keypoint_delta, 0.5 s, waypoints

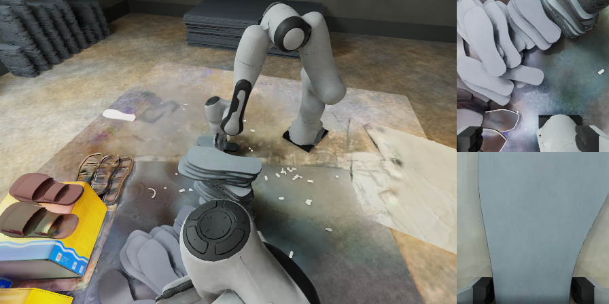R -24 825 794, 17 99 -3, 18 -1 98, 62. L -12 490 78, 0 100 -3, 93 1 37, 78. Camera 832, 0 74 67, 100 0 0

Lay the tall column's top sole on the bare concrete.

R500503500503499517496500484 L500500500
